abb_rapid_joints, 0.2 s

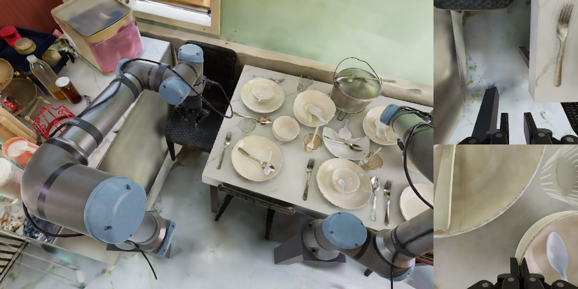R joints -119 -103 -114 -53 82 -14, 366 -782 82, -4 -15 -99, -26 -95 15, 3. L joints -105 -88 -103 -89 91 1, 375 149 233, -14 4 -99, -27 -96 0, 19. Camera -177 30 1049, 49 2 -87, 5 -100 0
T_ROB_R: MoveAbsJ [-118.9,-102.7,-113.7,-53.3,82.2,-13.6], vmax, fine, tool0;
T_ROB_R: g_MoveTo 3.4;
T_ROB_L: MoveAbsJ [-104.7,-87.7,-103.3,-88.6,90.8,0.6], vmax, fine, tool0;
T_ROB_L: g_MoveTo 18.6;

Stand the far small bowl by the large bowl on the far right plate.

T_ROB_R: MoveAbsJ [-119.0,-98.7,-110.1,-60.8,82.2,-13.8], vmax, fine, tool0;
T_ROB_R: g_MoveTo 0.0;
T_ROB_L: g_MoveTo 19.0;
